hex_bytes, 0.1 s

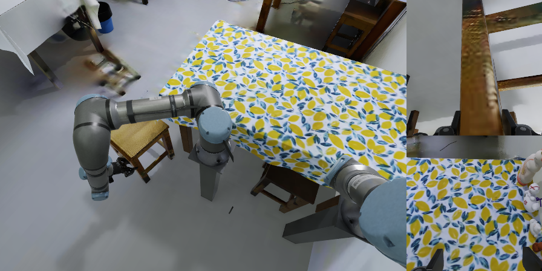R 683 394 489, 23 87 44, 90 -3 -43, 87. L -442 1257 499, 57 70 42, -59 0 81, 49. Camera 1557, 0 87 50, 100 0 0

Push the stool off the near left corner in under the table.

8008008008008008000038228167DE827800829F20
